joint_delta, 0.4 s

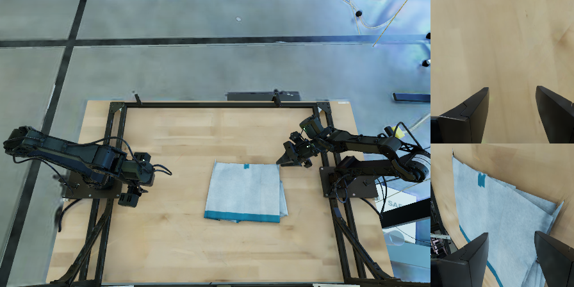R joints -48 67 14 -11 -47 44, 63 -239 58, -25 75 -61, 2 -63 -78, 38. L joints -11 52 38 -57 -1 -1, -38 279 113, -6 -31 -95, -98 18 0, 39. Camera -298 38 1049, 41 -1 -91, -1 -100 1

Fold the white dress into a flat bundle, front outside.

R425453540335472396501 L500500500500500500499
